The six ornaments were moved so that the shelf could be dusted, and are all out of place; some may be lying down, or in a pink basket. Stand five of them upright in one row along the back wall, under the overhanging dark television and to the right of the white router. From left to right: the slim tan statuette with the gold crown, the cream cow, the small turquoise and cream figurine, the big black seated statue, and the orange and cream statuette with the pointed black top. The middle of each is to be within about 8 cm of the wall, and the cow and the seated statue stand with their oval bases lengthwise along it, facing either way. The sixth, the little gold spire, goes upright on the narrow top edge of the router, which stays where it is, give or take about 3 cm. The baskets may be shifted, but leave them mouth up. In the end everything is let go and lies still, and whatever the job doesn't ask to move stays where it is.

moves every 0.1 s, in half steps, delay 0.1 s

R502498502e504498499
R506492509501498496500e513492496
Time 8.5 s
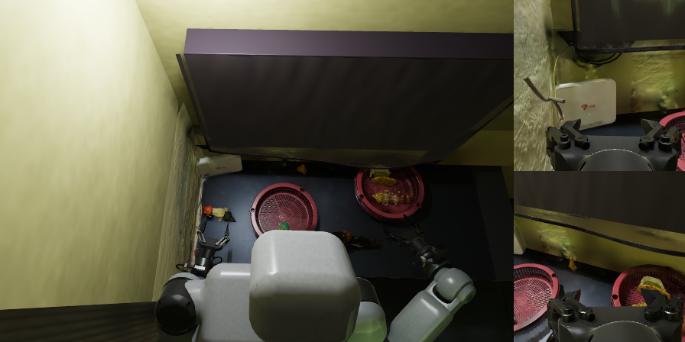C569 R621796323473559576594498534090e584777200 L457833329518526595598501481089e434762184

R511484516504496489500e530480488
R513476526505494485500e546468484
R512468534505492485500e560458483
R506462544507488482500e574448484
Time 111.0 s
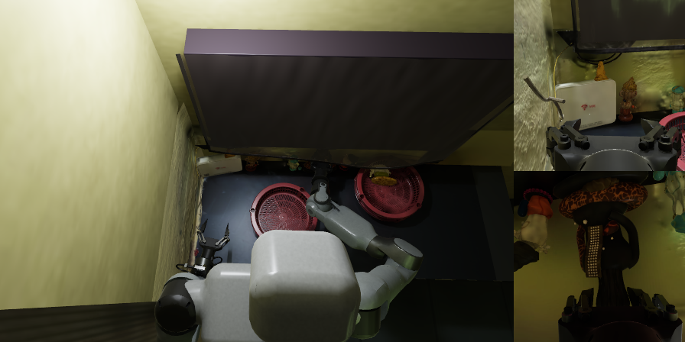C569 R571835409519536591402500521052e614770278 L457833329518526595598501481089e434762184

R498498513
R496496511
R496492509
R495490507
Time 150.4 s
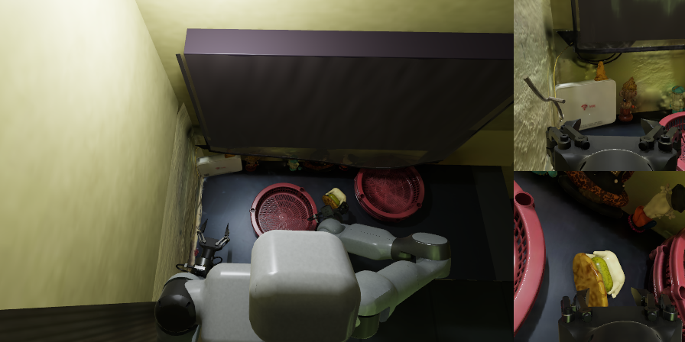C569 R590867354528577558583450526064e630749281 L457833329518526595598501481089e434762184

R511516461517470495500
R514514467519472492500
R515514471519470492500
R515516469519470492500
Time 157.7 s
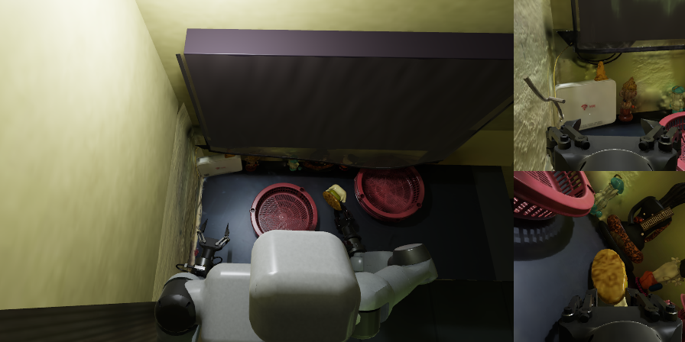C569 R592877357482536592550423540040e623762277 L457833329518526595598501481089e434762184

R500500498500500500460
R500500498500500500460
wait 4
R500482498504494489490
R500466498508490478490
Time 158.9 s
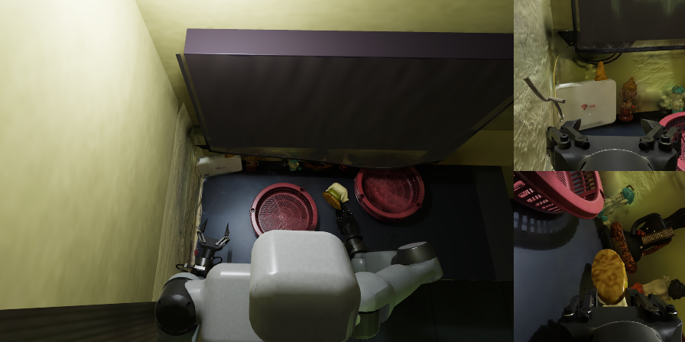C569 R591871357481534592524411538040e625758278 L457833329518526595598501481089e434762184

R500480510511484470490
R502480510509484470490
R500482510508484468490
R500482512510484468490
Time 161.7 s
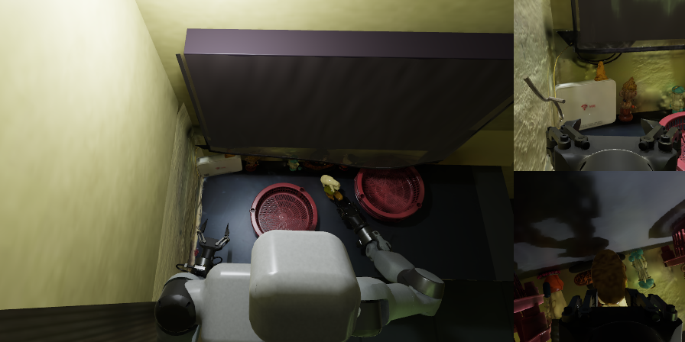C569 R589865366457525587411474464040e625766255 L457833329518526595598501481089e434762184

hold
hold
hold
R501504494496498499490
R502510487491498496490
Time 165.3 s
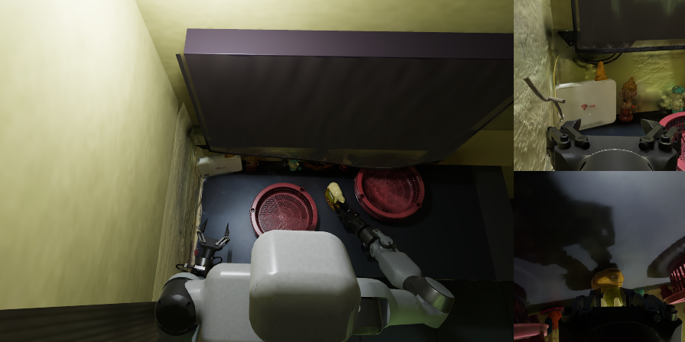C569 R590876357456550575410476464033e628763248 L457833329518526595598501481089e434762184

R502500502502500500540
R503492508504502499525
R501492508502502502511
R499492508
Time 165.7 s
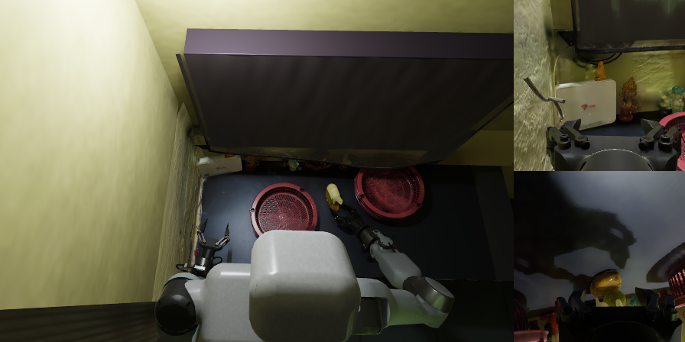C569 R590878355456551574410476463077e628763248 L457833329518526595598501481089e434762184

R502492510
R504492509
R504492509
R504492509
R502492510
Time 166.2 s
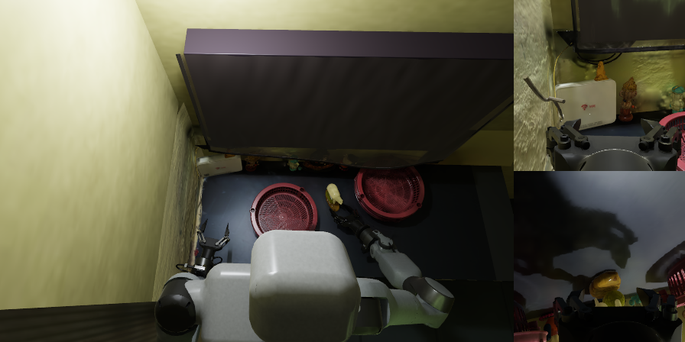C569 R590878355456551574410475464079e628763248 L457833329518526595598501481089e434762184

R502492510
R502492510
R501492508
R501492508
R501492508
R501492508
R501492508
R501494506
R501496504
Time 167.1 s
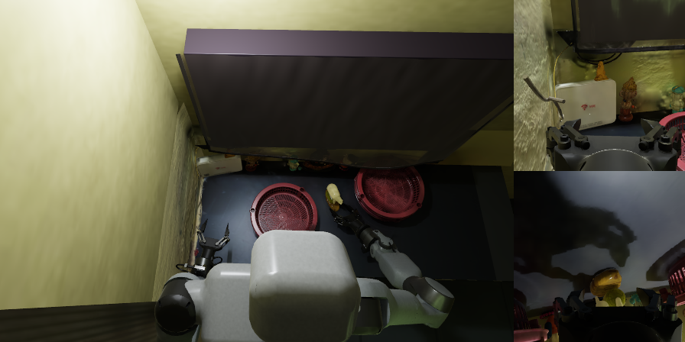C569 R590877356456550574410475464079e629762248 L457833329518526595598501481089e434762184

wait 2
R502498502494506487510
R505496503485512474510
R491492497483512473507
R490492500483512473500
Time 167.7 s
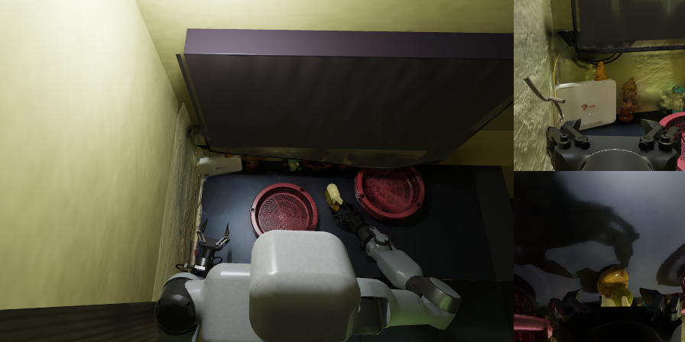C569 R592877357468560574405484472088e631759247 L457833329518526595598501481089e434762184

R484494503481512473500
R482492513483512475500
R478490522486512476500
R476492523488512478500
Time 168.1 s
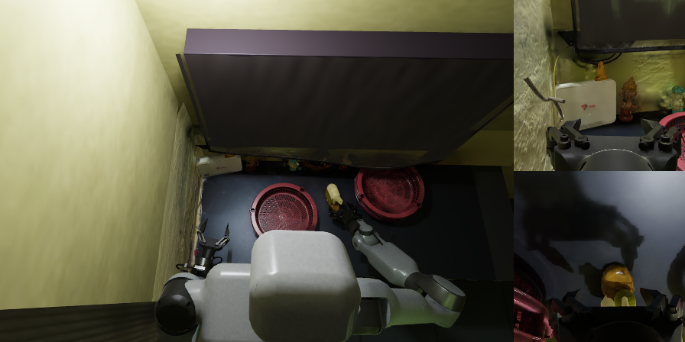C569 R592877359493576565401504485089e632757250 L457833329518526595598501481089e434762184

R475492519491508485500e487520527
R478498514494504491500e488516525
R488500512494504491500
R486500511494504491500
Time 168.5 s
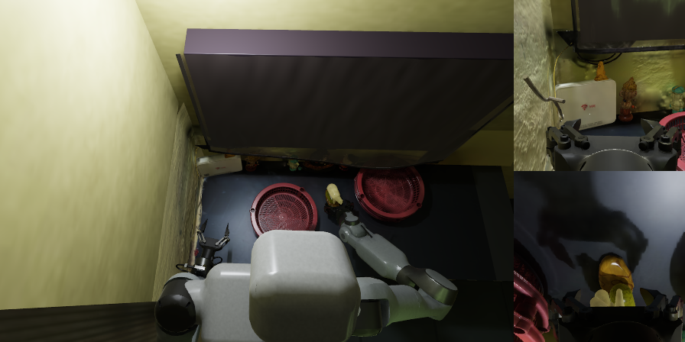C569 R590876361503579561401512489089e630760254 L457833329518526595598501481089e434762184

R483500509495504493500
R485502509495504493500
R487502508495504493500
R489500508497502494500
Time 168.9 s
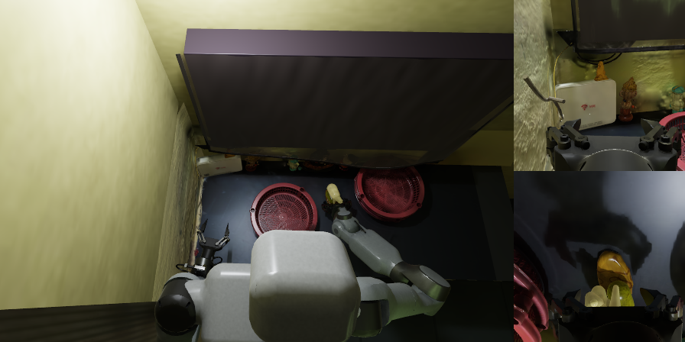C569 R589876363510581558402518492089e627764256 L457833329518526595598501481089e434762184

R492502503
R498504498
R500504498
hold
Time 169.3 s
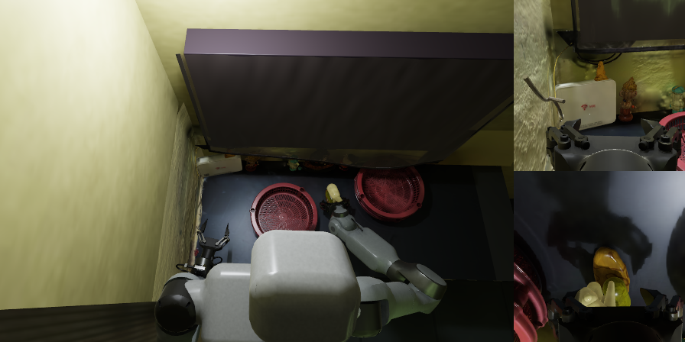C569 R587876364512581557402520492089e625765257 L457833329518526595598501481089e434762184

hold
R502504498
R502504498
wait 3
R500500500500500500460
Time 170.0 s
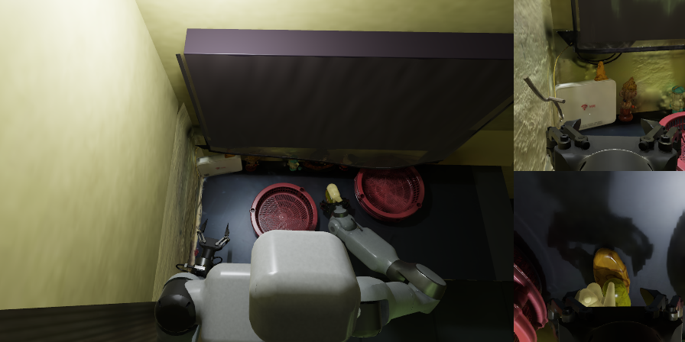C569 R588876364512581557402520492089e625766257 L457833329518526595598501481089e434762184

R500500500500500500460
R500500500500500500460
R500500500500500500460
R500500500500500500460
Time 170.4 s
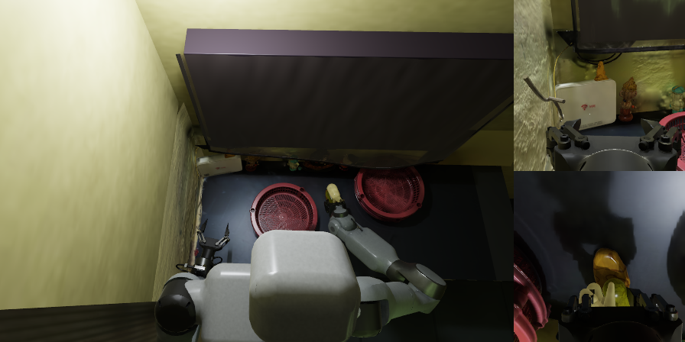C569 R587876364512581557402520492044e625766257 L457833329518526595598501481089e434762184

R500500500500500500460
R500500500500500500460
R500500500500500500460
hold
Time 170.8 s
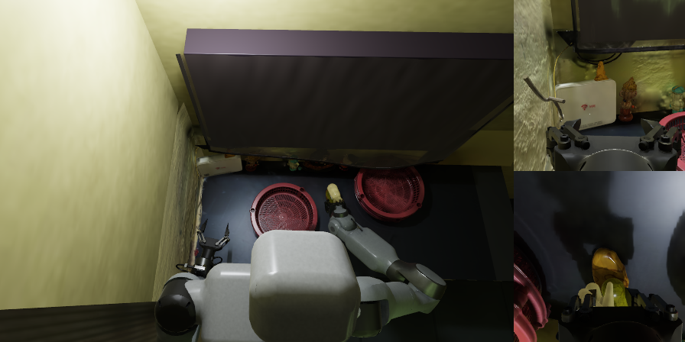C569 R587876364512581557402520492042e625765257 L457833329518526595598501481089e434762184

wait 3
R491480504500496500490
R481460509500492500490
R455440531504480501490
R435432544506470499490
R431438543506472499490
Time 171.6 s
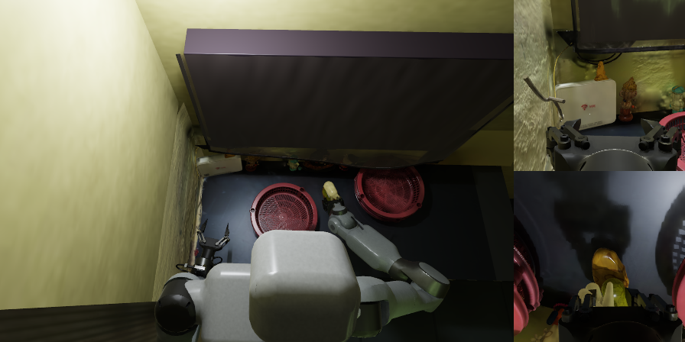C569 R581869366506582558404521482042e627763259 L457833329518526595598501481089e434762184

R436448538506476499490e510476543
R439456533504476499490e508474545
R460468528504482499490
R461468530504484499490
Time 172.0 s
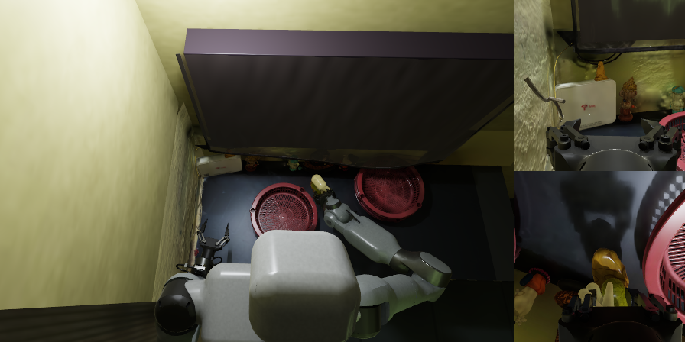C569 R568860373496580560409522465042e628760267 L457833329518526595598501481089e434762184

R446472528502478500490
R431464537504476501490
R454472529504486501490e499484539
R454480529504486501490e496482545
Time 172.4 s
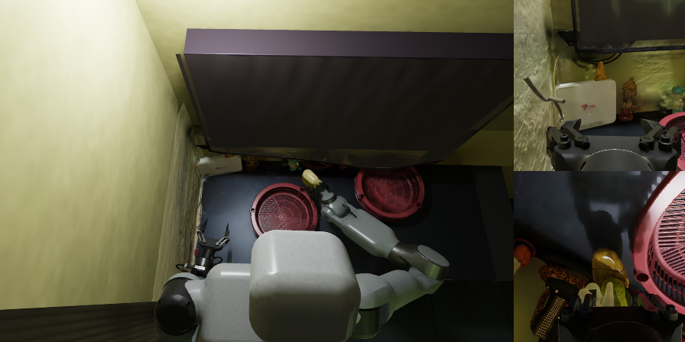C569 R559856377489580560414523454042e627759272 L457833329518526595598501481089e434762184

R447482534504480497490
R435476542504478499490
R450482529504484501490
R453492531504486501490e484490544
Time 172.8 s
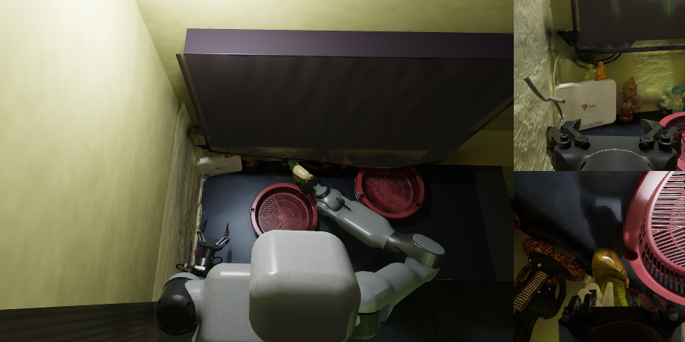C569 R548853382482579559421524443042e625757281 L457833329518526595598501481089e434762184

R443500535502482500490e478488557
R431496543502478500490
R452490535504486499490
R452504529504488499490
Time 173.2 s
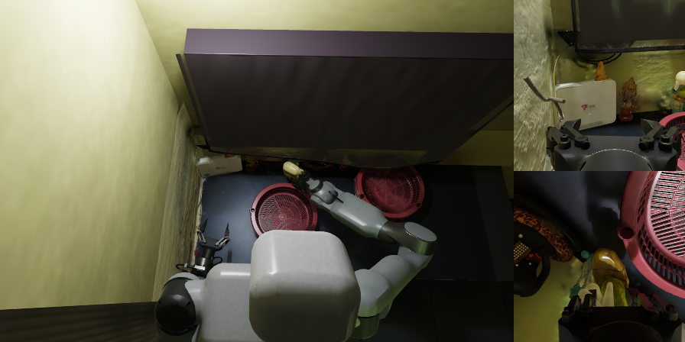C569 R538854388475579557429525434042e620756290 L457833329518526595598501481089e434762184

R442520529502484500490
R432522531502480502490e457496557
R437526532504482501490e455494555
R445536532504482499490
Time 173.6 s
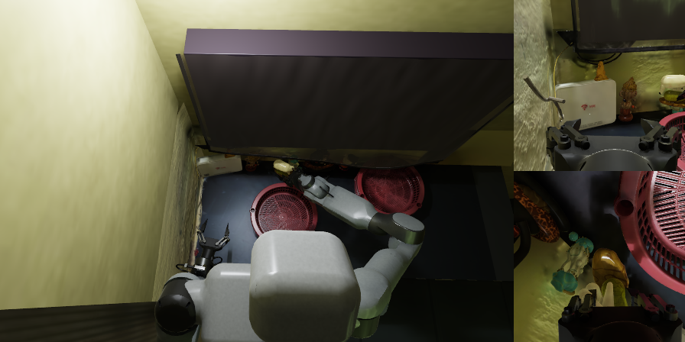C569 R528859393469578555437526427042e613757298 L457833329518526595598501481089e434762184

R444542528502482500490
R461526519502488500490
R472520523502488500490
R477522529502486500490
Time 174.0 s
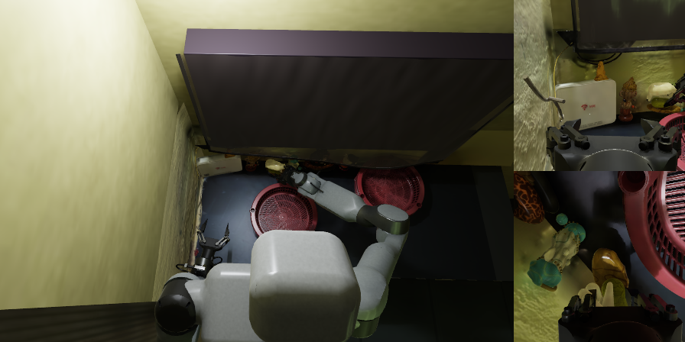C569 R519866397464577552446528421042e605758305 L457833329518526595598501481089e434762184

R479522530502488500490
R480516524502490500490
R485510517502494500490
R490508514502496502490
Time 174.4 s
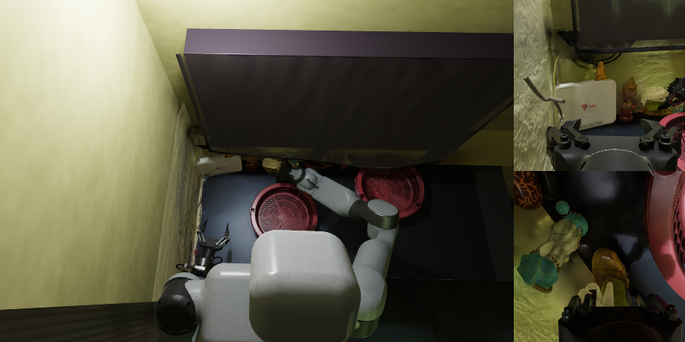C569 R516871402460577550452529417042e598759308 L457833329518526595598501481089e434762184

R492510510
R495510507500496500490
R492510503e488496510
R493508505
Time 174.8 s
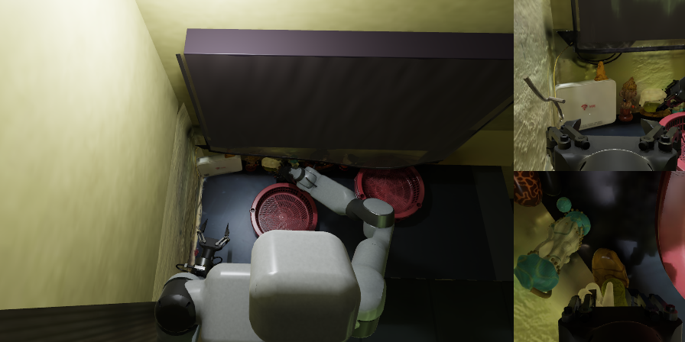C569 R516873403459577549454529416042e596760310 L457833329518526595598501481089e434762184

R496504509
R495504507500498502490
R495504505
R495502505
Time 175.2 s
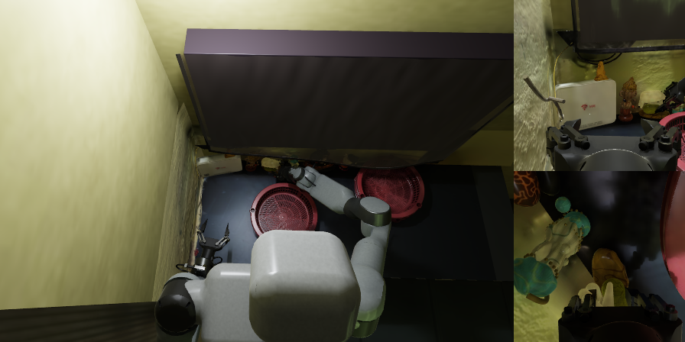C569 R515875404459577548455529415042e594760311 L457833329518526595598501481089e434762184

R494498503
R494498501
R496498501
R496496501
R496496499
R496498499
R496498501
R496498501
R496498501
R494496499
R496496499
R496498499
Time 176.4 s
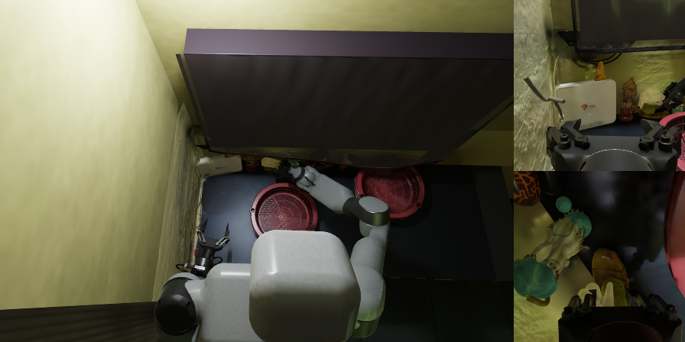C569 R515875405458577548455529415042e593760311 L457833329518526595598501481089e434762184

hold
hold
R498498500500498500540
R498498500500498500540
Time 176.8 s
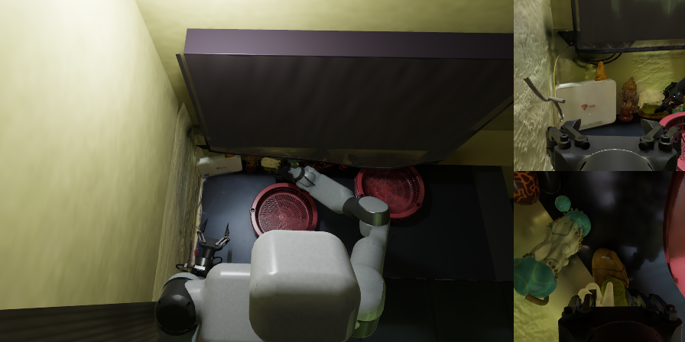C569 R515875405458577548455529415043e593760311 L457833329518526595598501481089e434762184

R500498502500500500540
R500500500500500500524
R500500500500500500509
hold
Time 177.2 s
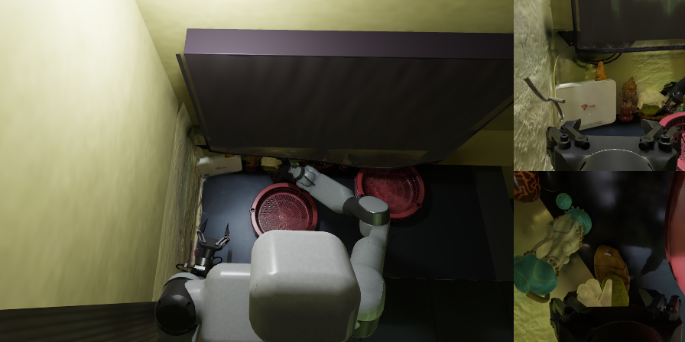C569 R515875405458577548456529415088e593760311 L457833329518526595598501481089e434762184

hold
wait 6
R514478487
R526456475
R543430466
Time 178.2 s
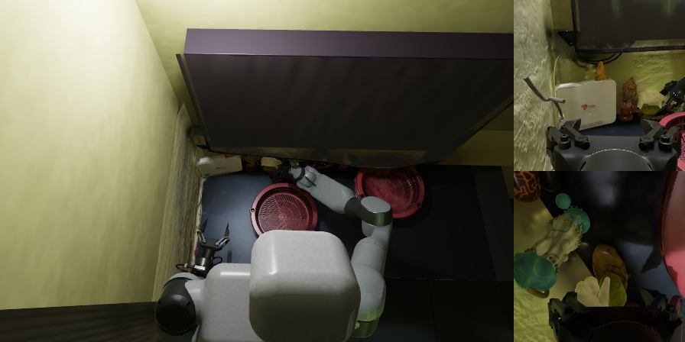C569 R515872403458577548456529415088e596758310 L457833329518526595598501481089e434762184

R552416462
R547422455
R544436449e574448470
R531456437e560456471
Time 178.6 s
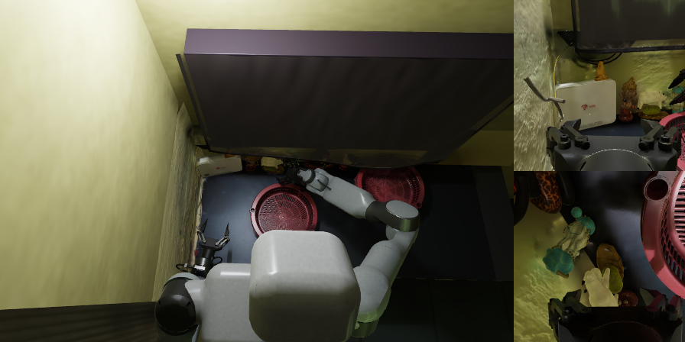C569 R523858394458577548456529415088e612750305 L457833329518526595598501481089e434762184

R525470436
R518478440
R513486457
R510492464
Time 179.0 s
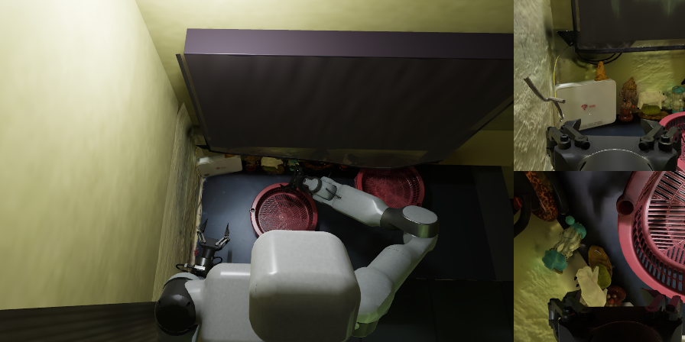C569 R527851383458576549456529415088e622744299 L457833329518526595598501481089e434762184

R508494466
R508496466
R509498472
R508498476
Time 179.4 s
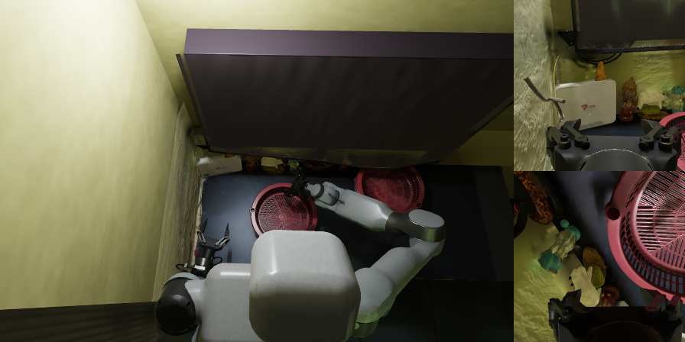C569 R528849378458576549456529415088e624742296 L457833329518526595598501481089e434762184

R505498481
R505500483
R505500485
R505500485
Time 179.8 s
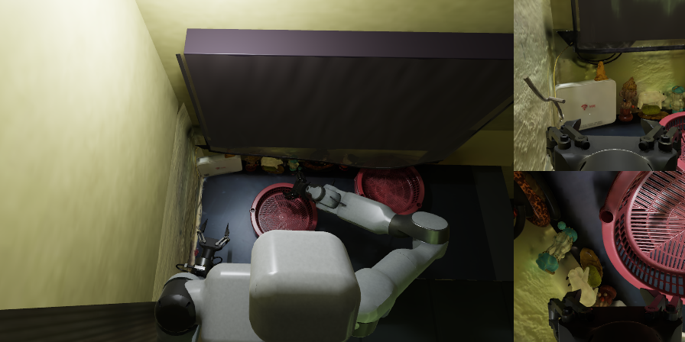C569 R528848375458577548456529415088e626742294 L457833329518526595598501481089e434762184

R503500485
R503500485
R504502489
R503504493
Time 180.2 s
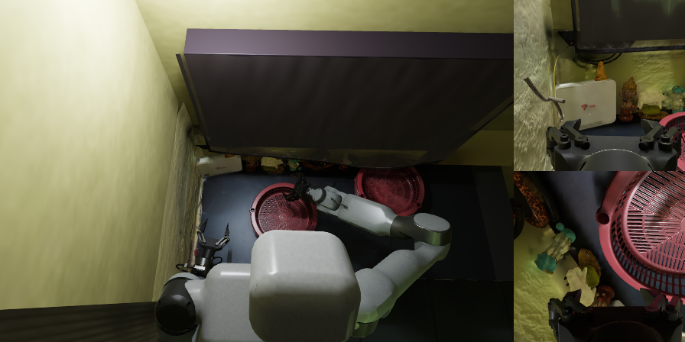C569 R529847373458577548456529415088e627741293 L457833329518526595598501481089e434762184

R503504495
R501502496
R501502496
R502502498
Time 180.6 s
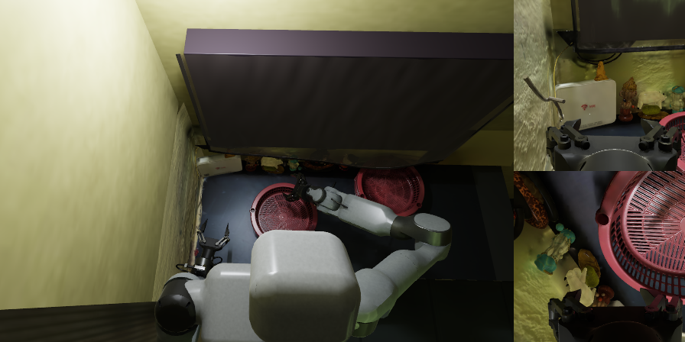C569 R529848373458577548456529415088e627741293 L457833329518526595598501481089e434762184

R502504498
R502504498
R502502498
R502502498
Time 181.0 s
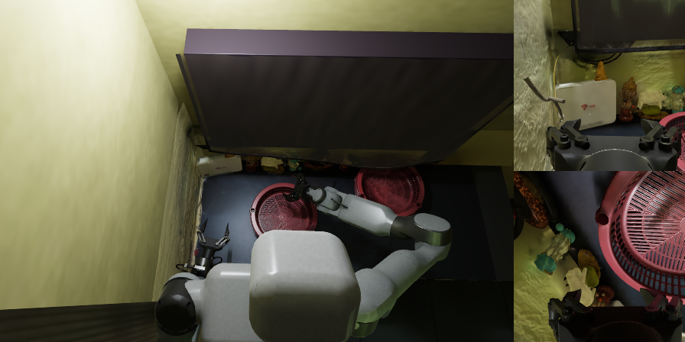C569 R529848373458577548456529415088e627741293 L457833329518526595598501481089e434762184

R502502498
R502502498
R502504498
R502502498
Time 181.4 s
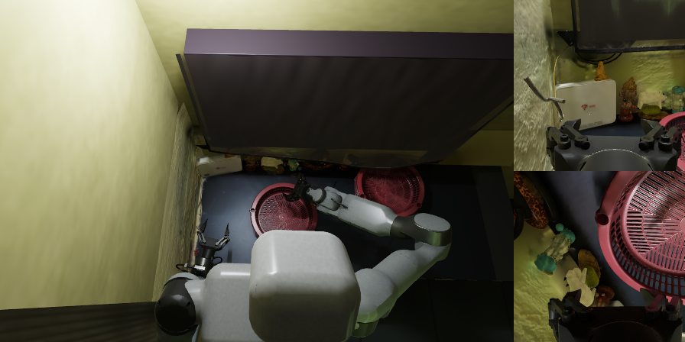C569 R529848373458577548456529415088e627741293 L457833329518526595598501481089e434762184

hold
hold
hold
hold
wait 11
done
